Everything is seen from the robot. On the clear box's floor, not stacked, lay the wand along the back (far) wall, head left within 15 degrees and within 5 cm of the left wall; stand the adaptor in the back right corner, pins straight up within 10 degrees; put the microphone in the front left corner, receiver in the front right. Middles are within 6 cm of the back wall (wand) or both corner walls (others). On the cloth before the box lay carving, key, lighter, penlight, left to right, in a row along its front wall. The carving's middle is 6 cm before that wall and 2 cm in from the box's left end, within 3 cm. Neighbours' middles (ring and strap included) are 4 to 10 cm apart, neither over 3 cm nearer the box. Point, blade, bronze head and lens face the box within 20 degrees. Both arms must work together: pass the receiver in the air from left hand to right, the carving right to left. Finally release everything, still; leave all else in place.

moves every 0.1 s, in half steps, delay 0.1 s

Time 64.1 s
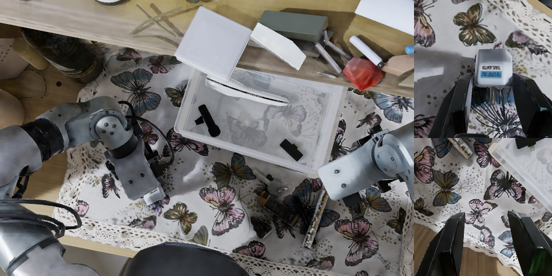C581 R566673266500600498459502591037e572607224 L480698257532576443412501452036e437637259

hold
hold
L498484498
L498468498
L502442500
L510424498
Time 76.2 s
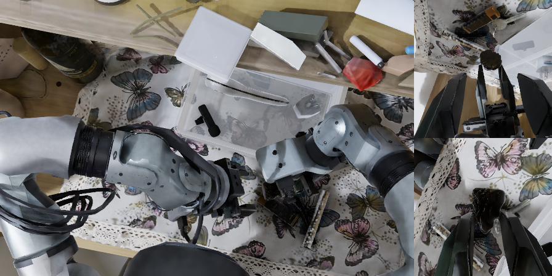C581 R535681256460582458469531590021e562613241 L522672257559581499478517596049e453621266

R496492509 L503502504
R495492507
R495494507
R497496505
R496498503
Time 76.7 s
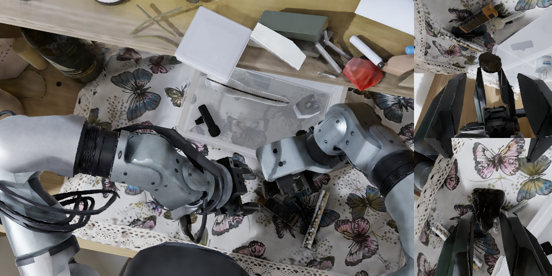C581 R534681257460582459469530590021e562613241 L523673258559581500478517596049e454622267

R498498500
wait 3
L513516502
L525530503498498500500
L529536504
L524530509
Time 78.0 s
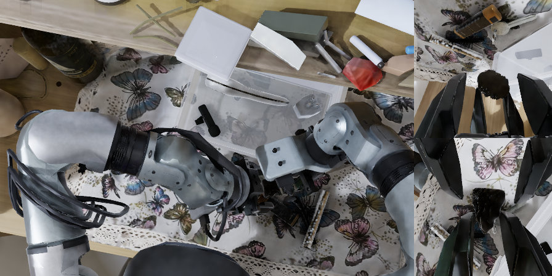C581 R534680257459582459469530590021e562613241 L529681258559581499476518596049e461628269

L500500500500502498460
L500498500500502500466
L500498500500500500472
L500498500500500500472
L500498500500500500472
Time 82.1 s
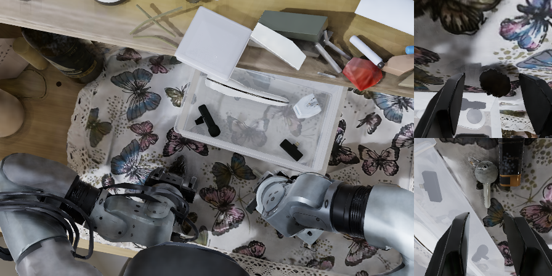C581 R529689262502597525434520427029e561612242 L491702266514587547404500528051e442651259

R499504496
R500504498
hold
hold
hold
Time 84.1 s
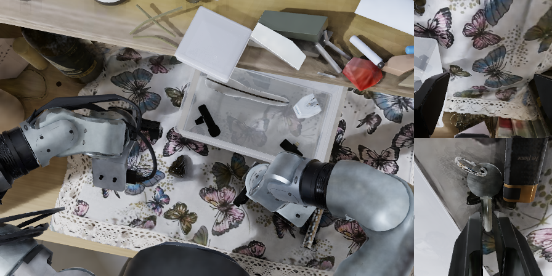C581 R527703265503599514439513422008e553621249 L472685285505597523401500517081e432627254

R503502504502500500492 L496496509
R503502504 L498496509
R503502504 L498494509
R503502504 L498494509
R503502504 L499496506
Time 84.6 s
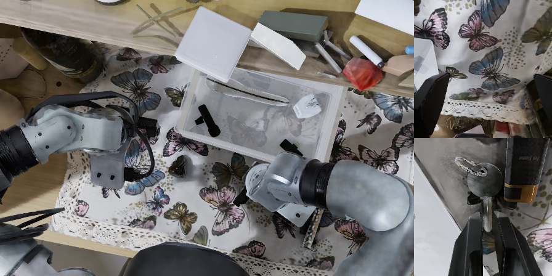C581 R527703265503599514439513422008e553621249 L471685285504597524401500516081e432627254

R503502504 L499496504
R503502504 L500496502
R503502504
R503502504
R503502504
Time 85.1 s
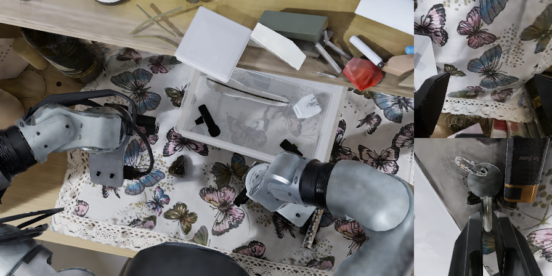C581 R527703265503599514439513422008e553621249 L471684286504597524401501515081e432627253

R503502504
R503488504
R503472504
R496454501502512500493
R487446496498522500493
R478460494498542498493
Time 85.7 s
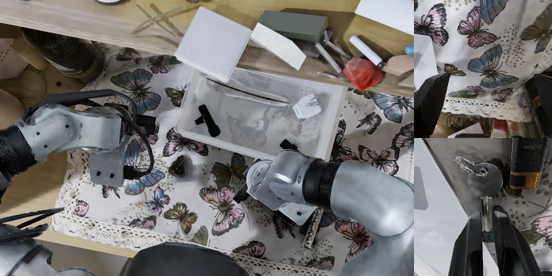C581 R526697267504599516435515426008e553618249 L471684286505597524401501515081e432627253

R473474495498558500493
R463488497498578502493
R454490505501592504493
R451494502500598502493
R453494501500602502493
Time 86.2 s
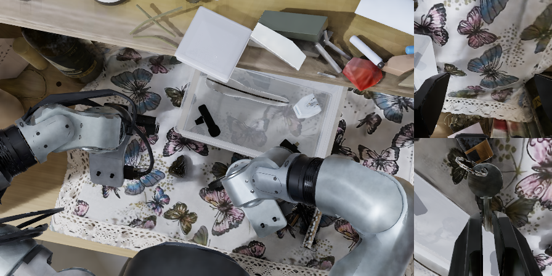C581 R520694266513599510406516469008e548618251 L471684286505597524401501515081e432627253

R456496503500594502493e480534512
R460496504500588502493e482536510
R467504507503570504493
R471512508504558501493
R483522507502534502493
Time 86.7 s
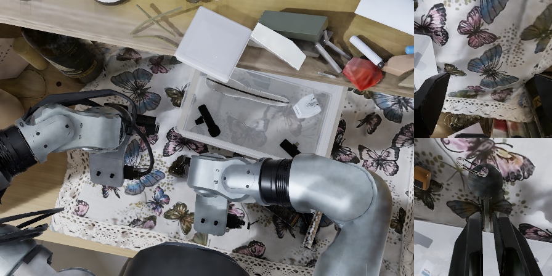C581 R514696264517598502404517522008e544625253 L471684286505597524401501515081e432627253

R491528508502518502493
R498524509502508502493
R499522506
R500512508
R497504507
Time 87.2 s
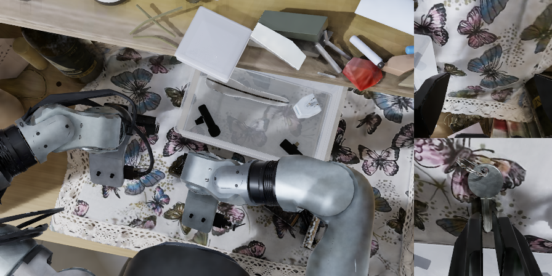C581 R513702264518598499407517533008e541630254 L471684286505597524401501515081e432627253

R497498507502500502523
R497498505502500502523
R497496505502500502516
R497496505
R497498505
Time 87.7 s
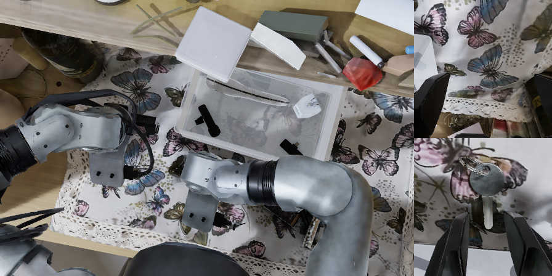C581 R513702264518598500407517533029e541630254 L471684286505597524401501515081e432627253

R497498505
R499498504
hold
hold
hold
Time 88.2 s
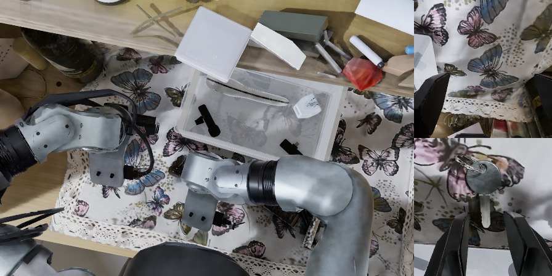C581 R512702265517599501407516534030e542629253 L471684286505597524401501515081e432627253

hold
R500482500
R500464500
R507452493498488502500
R515448483497474505500
R529462470493448506505
R536478458491426508505
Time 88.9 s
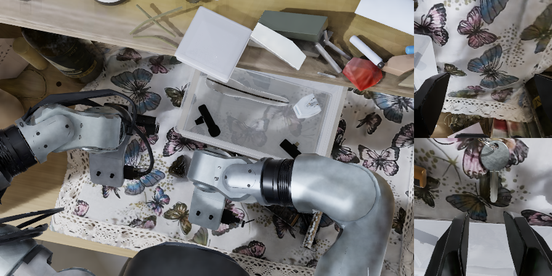C581 R516692266515599505404513524032e547623251 L471684286505597524401501515081e432627253

R550492453489406508506
R559496447487396507500
R566498444484392503506e560488461
R570498443484392501505e554494463
R563498449484402499505
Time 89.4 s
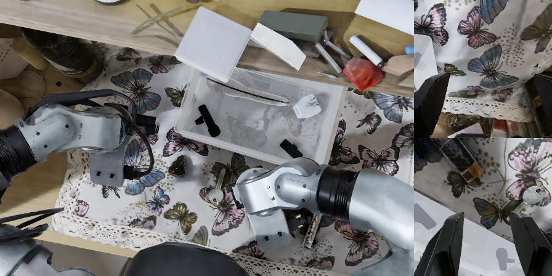C581 R525689260503600506408506462040e559617245 L471684286505597524401501515081e432627253

R558498454485410497500
R547500462487432496500
R541502469491448496500
R524502479493470495500
R515504485493484495500
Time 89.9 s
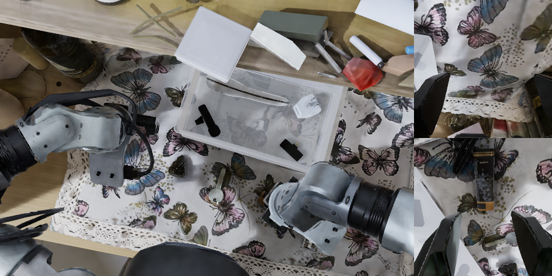C581 R533688253500600502440501420044e566616239 L471684286505597524401501515081e432627253

R508504488493494497500
R506504489495498497500
R506506489
R505506487493500497500
R505504487494500499500
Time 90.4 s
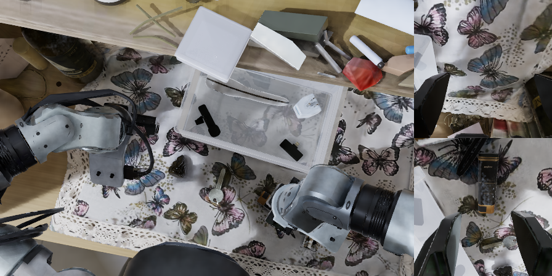C581 R534688252501600501444501417044e566616239 L471684286505597524401501515081e432627253

R504502491
R503502495
hold
hold
hold
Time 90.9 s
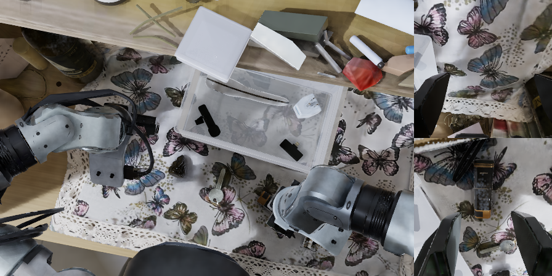C581 R534689251501600499444500417044e566617239 L471684286505597524401501515081e432627253

hold
R500520502
R501540504
R499550506
R496548513
R496540511
R496534511
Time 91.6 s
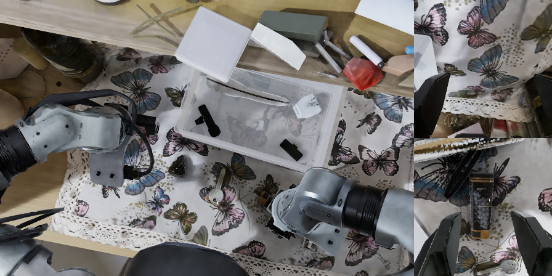C581 R535698250502600496444498417044e566622240 L471684286505597524401501515081e432627253

R496526511
R496522509
R495512507504500501460
R495504507502500502460
R495500507502502502471
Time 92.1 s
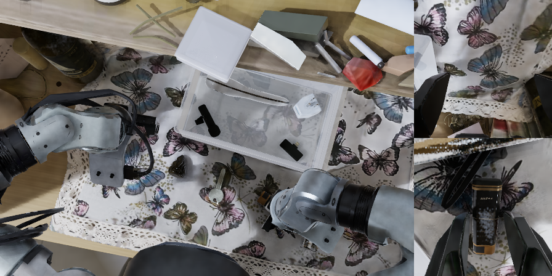C581 R536703250503600498444499417023e566626241 L471684286505597524401501515081e432627253

R493500506502500502478
R493500506502500502478
R493500506502500502478
R495500503
R496500503
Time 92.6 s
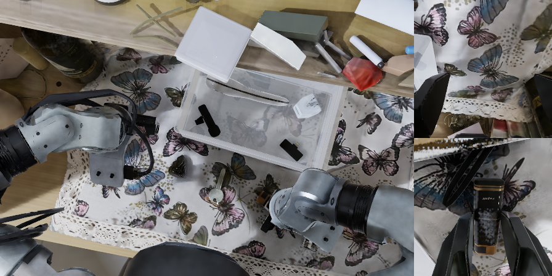C581 R535703251503600498445500417023e566626242 L471684286505597524401501515081e432627253

hold
hold
R494484499
R491470498
R487460495500512500490
R485456495498524500490
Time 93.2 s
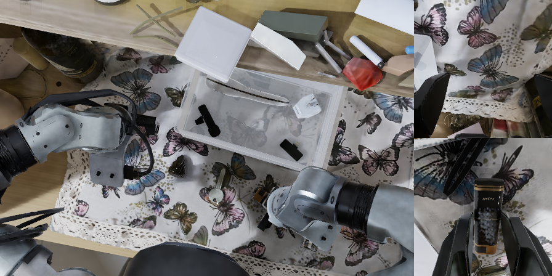C581 R533700252501600500443501418023e565624242 L471684286505597524401501515081e432627253

R487468495496544499490
R486480501498560500490
R487492505498578502490
R487494507498588502490
R487496507498594500490
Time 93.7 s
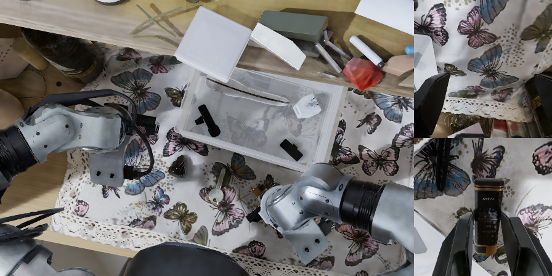C581 R531695253502600499413501452023e566622241 L471684286505597524401501515081e432627253

R487498507498596500490
R487500505498588500490
R489500506500580500490e513528491
R489508508500564502490e509532494
R489514508503552504490
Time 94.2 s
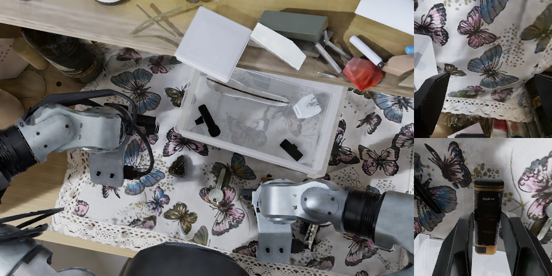C581 R531696253502600496401502513023e567626240 L471684286505597524401501515081e432627253

R492522510502530502490
R493528506502514502490
R497526505
R501524504
R501514504
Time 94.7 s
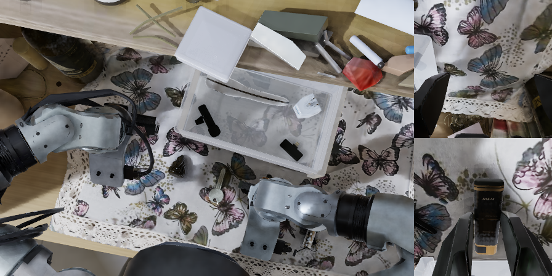C581 R530701253501600497404502527023e567631240 L471684286505597524401501515081e432627253

R498506502
R498500502500500502522
R498500500500498502522
R498500500500498502518
hold
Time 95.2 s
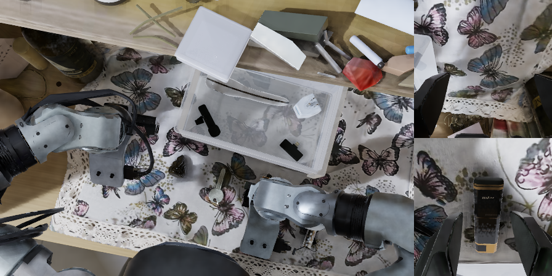C581 R530702254501600497404502528043e567632240 L471684286505597524401501515081e432627253

hold
hold
hold
hold
hold
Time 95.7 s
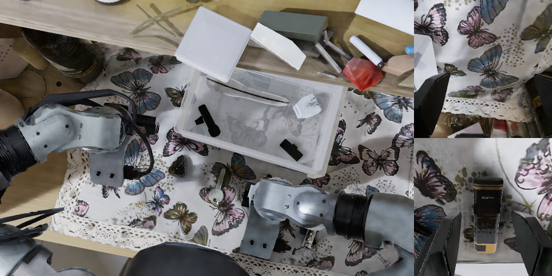C581 R530703254501600498404502528044e567632240 L471684286505597524401501515081e432627253

hold
hold
R500482500
R500466500
R511446504
R519438504
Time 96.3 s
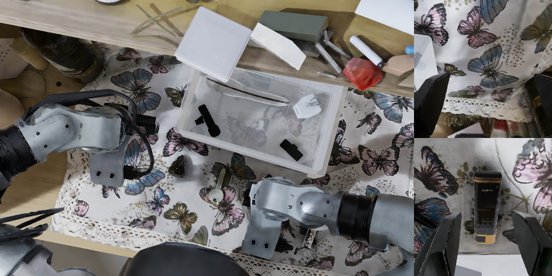C581 R531698255501600499404501527044e569628238 L471684286505597524401501515081e432627253

R552432516498500500513
R577432525496498501513
R601432535496498501519
R608434537496498503513
R601440537496498503515
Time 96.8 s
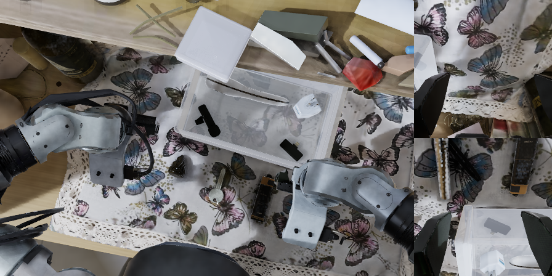C581 R547684260502600499404502528065e573619230 L471684286505597524401501515081e432627253

R591444535498498502509
R571454529498500502509
R556462523500502502505
R530476516
R510486510
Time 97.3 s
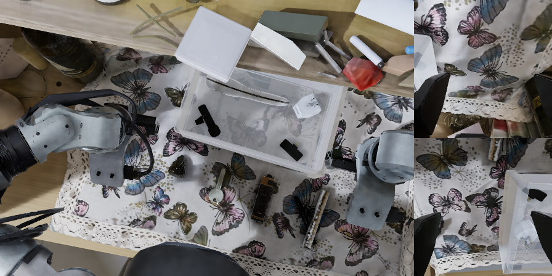C581 R565675266502600497404503527081e574616228 L471684286505597524401501515081e432627253

R500492508
R497494507
R497494507
R497494507
R497496507
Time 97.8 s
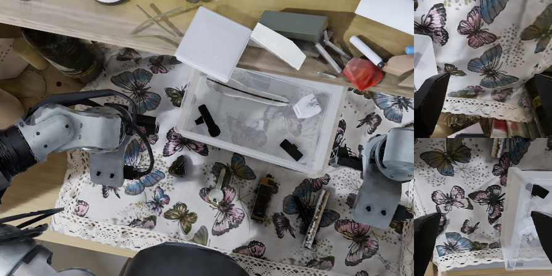C581 R565674267502600497404503527081e573616228 L471684286505597524401501515081e432627253

R497496505
hold
hold
hold
hold
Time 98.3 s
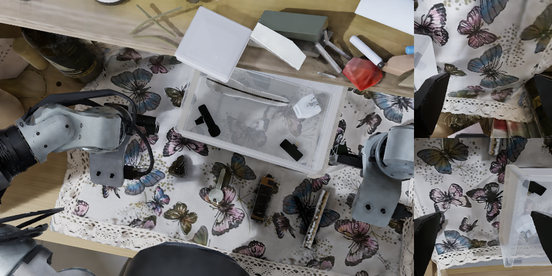C581 R565673267501600498404502527081e573616228 L471684286505597524401501515081e432627253

hold
hold
hold
hold
hold
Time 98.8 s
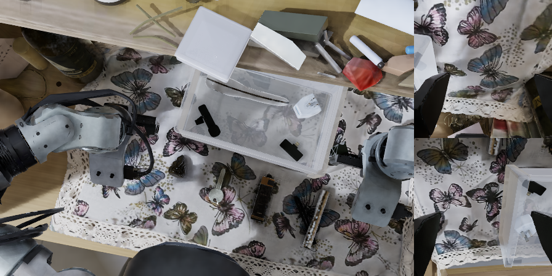C581 R565673267501600498404501527081e573616229 L471684286505597524401501515081e432627253

hold
hold
hold
hold
hold
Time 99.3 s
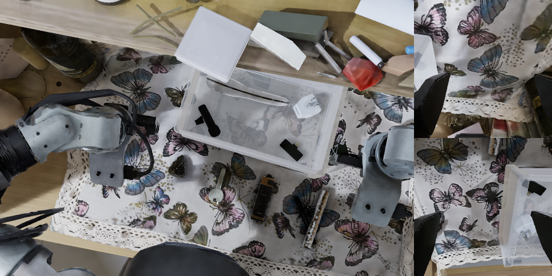C581 R565673267501600498404501527081e573616229 L471684286505597524401501515081e432627253

done
